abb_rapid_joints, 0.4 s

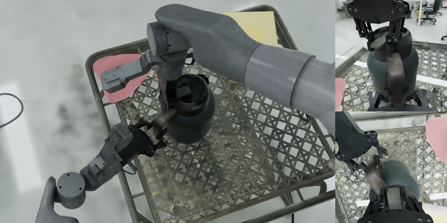R joints 107 8 -129 -55 55 35 65, 537 -65 219, 0 6 -100, 100 -7 0, 29. L joints -25 23 37 -75 -24 3 -44, 497 -28 151, 36 -91 -21, -93 -37 -1, 26. Camera 132 83 1122, 38 -14 -92, -35 -94 0
T_ROB_R: MoveAbsJ [106.8,8.1,-128.8,-54.5,55.4,35.1,65.2], vmax, fine, tool0;
T_ROB_R: g_MoveTo 28.9;
T_ROB_L: MoveAbsJ [-24.7,22.7,37.0,-75.0,-24.1,2.7,-43.6], vmax, fine, tool0;
T_ROB_L: g_MoveTo 26.3;

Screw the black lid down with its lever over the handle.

T_ROB_R: MoveAbsJ [106.7,7.7,-129.1,-53.8,54.6,33.0,66.1], vmax, fine, tool0;
T_ROB_R: g_MoveTo 0.0;
T_ROB_L: MoveAbsJ [-24.7,22.7,37.0,-74.9,-24.2,2.6,-43.6], vmax, fine, tool0;
T_ROB_L: g_MoveTo 0.0;
